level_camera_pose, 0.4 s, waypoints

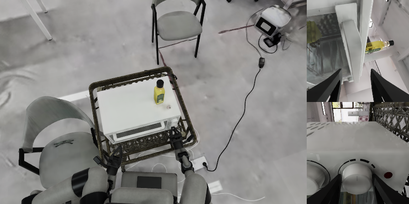R 125 1181 351, -27 -1 96, -1 100 1, 42. L -175 1044 200, 31 -23 92, 7 -96 -27, 39. Camera 1296, 0 91 41, 100 0 0
R531795338473499596499600501042 L456761300531477592507404473039

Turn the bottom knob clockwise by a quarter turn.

R532795334473499596500600501056 L457761300531477592507404473040
